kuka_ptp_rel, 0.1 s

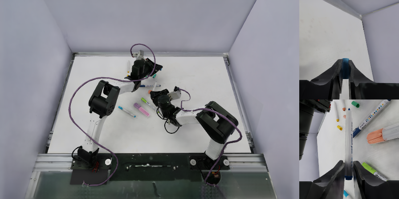R joints 44 102 41 39 30 75, 368 -17 94, 92 22 -31, -18 -47 -86, 11. L joints -28 135 92 33 10 -59, 549 -53 122, 77 -62 -18, -19 -48 86, 11. Camera -164 13 954, 50 -1 -87, 0 -100 1

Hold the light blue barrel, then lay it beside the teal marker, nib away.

R: PTP_REL {A1 -1.44, A2 -0.78, A3 0.82, A4 -2.67, A5 -1.24, A6 -3.62}
R: GRIP(0.0)
L: PTP_REL {A1 -0.23, A2 0.23, A3 1.89, A4 -2.34, A5 -0.09, A6 3.88}
L: GRIP(0.0)
